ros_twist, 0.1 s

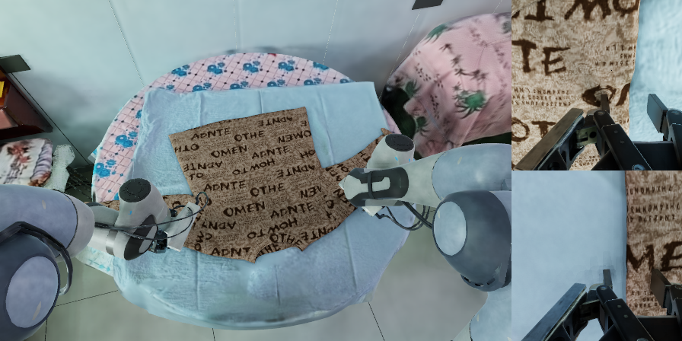R 526 -363 14, -1 0 -100, 80 59 -1, 44. L 418 276 17, 1 1 -100, -95 32 -1, 44. Camera 80 11 970, 52 -2 -85, -3 -100 0

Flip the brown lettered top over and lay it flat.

right_twist: {linear: {x: -0.002, y: 0.000, z: -0.008}, angular: {x: 0.00, y: 0.00, z: 0.00}}
right_gripper: {position: 0.040}
left_twist: {linear: {x: 0.000, y: 0.000, z: 0.000}, angular: {x: 0.00, y: 0.00, z: 0.00}}
left_gripper: {position: 0.040}
